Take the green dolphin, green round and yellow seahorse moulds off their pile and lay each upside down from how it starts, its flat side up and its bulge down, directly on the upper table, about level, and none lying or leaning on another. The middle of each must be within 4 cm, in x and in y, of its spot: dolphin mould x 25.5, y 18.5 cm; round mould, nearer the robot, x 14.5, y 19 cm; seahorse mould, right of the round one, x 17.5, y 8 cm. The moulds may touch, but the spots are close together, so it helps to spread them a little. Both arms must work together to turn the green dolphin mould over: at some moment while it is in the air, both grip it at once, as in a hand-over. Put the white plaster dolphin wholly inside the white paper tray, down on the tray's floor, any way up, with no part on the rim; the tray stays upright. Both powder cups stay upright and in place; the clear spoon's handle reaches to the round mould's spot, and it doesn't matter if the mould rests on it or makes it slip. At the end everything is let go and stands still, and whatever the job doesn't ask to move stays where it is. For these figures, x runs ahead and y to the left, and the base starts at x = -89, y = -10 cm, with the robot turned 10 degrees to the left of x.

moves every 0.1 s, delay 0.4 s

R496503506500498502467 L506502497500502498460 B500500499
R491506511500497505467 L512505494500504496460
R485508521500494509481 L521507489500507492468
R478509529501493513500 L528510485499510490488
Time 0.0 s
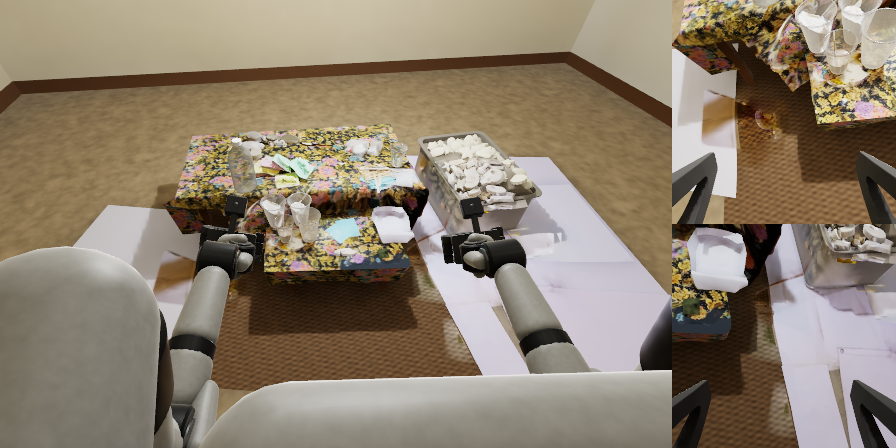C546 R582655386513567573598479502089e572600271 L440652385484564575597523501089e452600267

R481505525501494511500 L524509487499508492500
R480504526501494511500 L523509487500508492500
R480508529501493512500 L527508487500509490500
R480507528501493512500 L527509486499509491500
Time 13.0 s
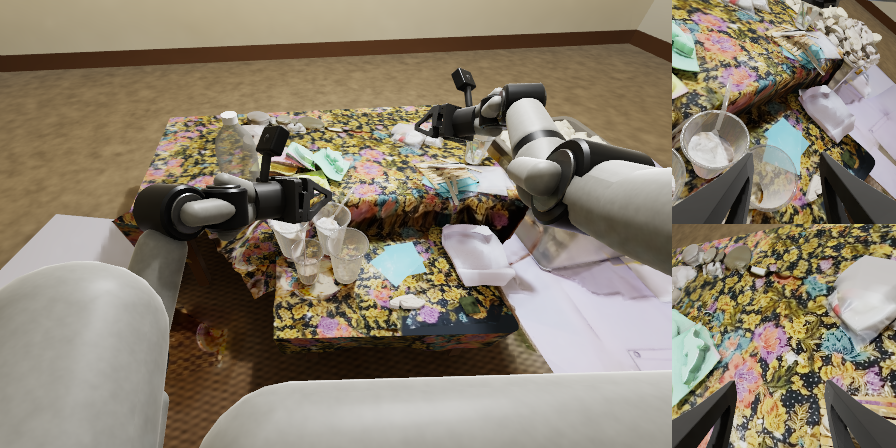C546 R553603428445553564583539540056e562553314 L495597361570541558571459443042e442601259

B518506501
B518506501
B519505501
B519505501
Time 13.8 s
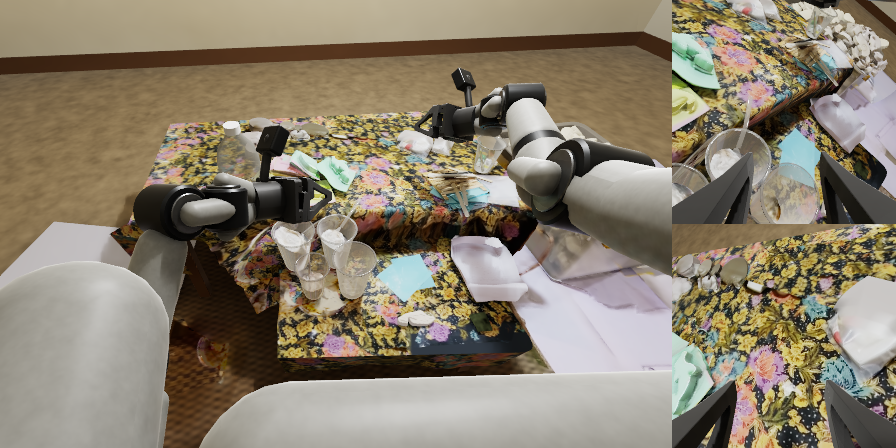C547 R554604429444553564583539540056e563554315 L496598362570541558571459443042e443602259

B518506501
B519505500
B519505500
B519505501
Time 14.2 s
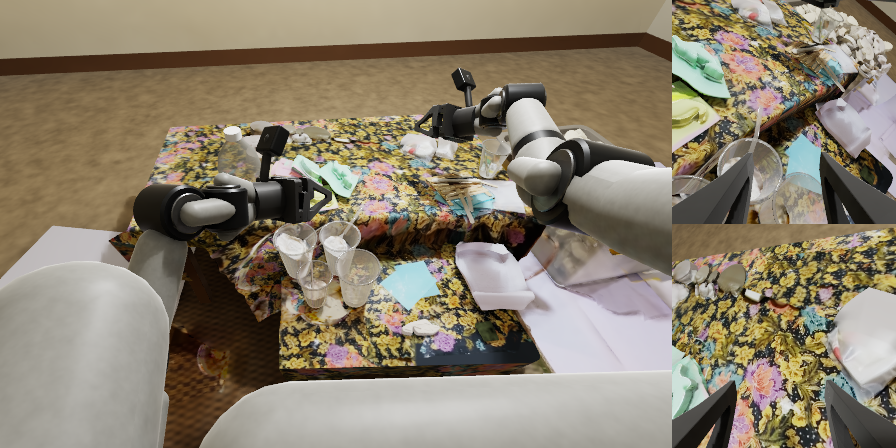C546 R554602428444553564583539540056e564552313 L496596360570541559571459443042e444600257

B519506501
B519506501
B519506500
B514504500
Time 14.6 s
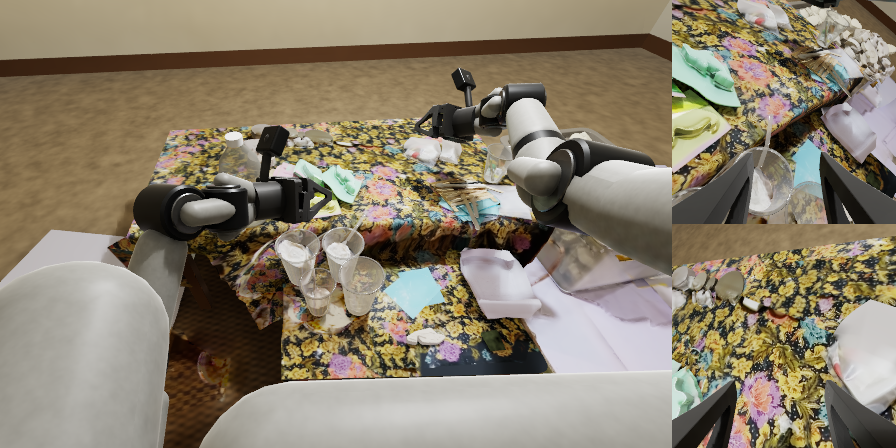C546 R552605423444553564583539540056e561554309 L494598356570541558571459443042e442602253

B509503500
hold
hold
hold
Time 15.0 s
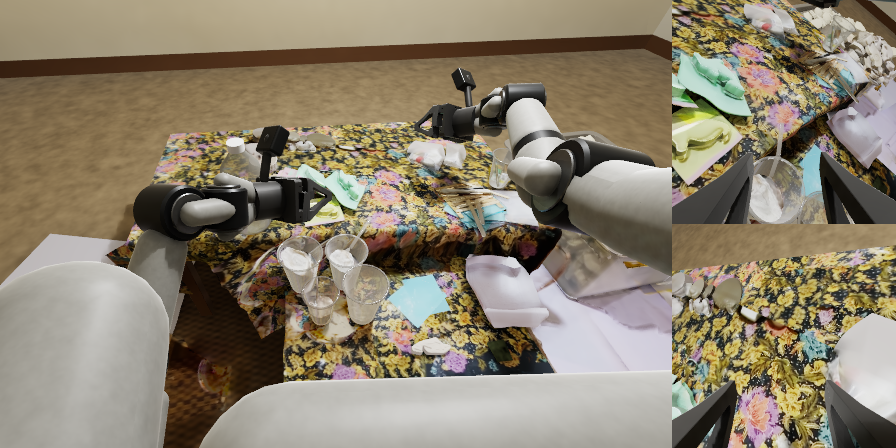C546 R555601428445553565583539539056e563551313 L496595361571541558571459443042e443599259

hold
R502498501e501500500
R508492504503500497500e505502499
R516484508505501494500e510505497
R522476511508502491500e514507496
R521476509508501489500e518510494
R509478504508499488500e519510492
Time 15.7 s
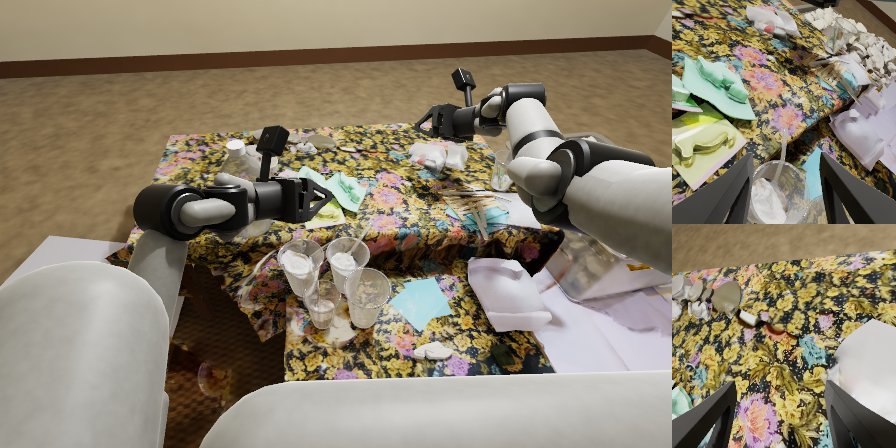C546 R552601429444553564583538541056e562551314 L494595361570541559571459443042e442599258

R493486498506496489500e521513490
R479497489504492490500e521513488
R467509479502490491500e523513486
R457523468499488493500e523514484
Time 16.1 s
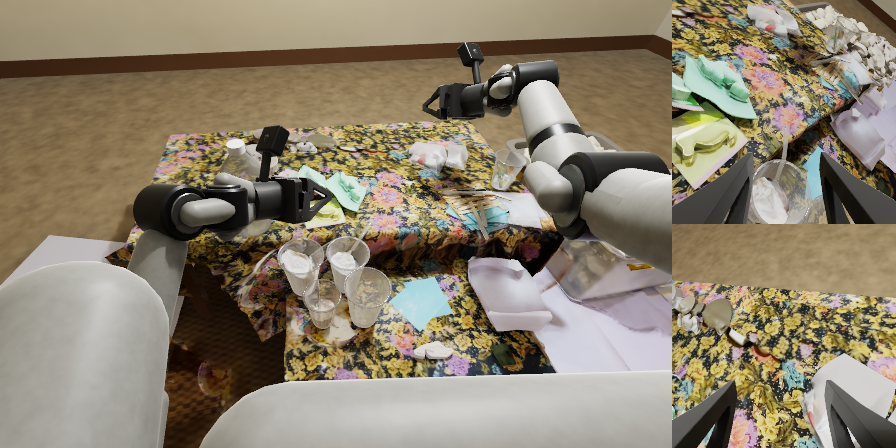C546 R555589433450551570586522546056e567553312 L494595361570541559572459444042e442599258

R454536457495488494500e521513484
R456544449492488496500e520511483
R461545445491489497500e518509484
R471541449491491498500e515507486
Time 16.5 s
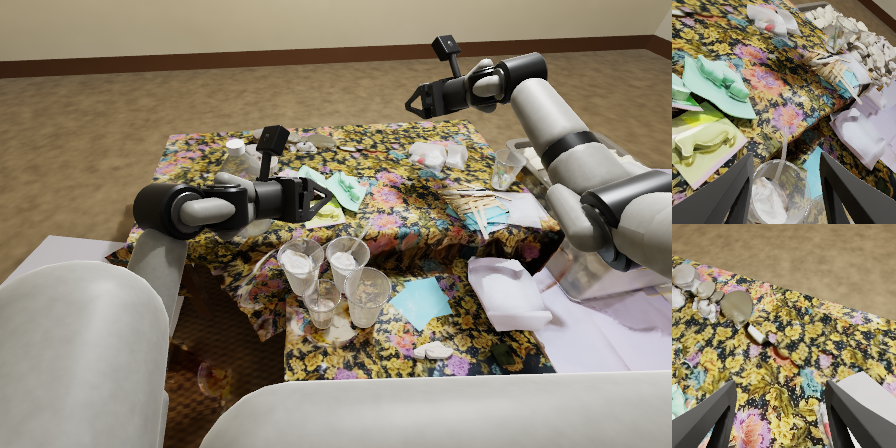C546 R541587427447553566581508559056e576557308 L494595361570541558572459444042e442599258

R480532458492494499500e511505489
R491520475495497499500e507503493
R500508491e503501497
R504503499
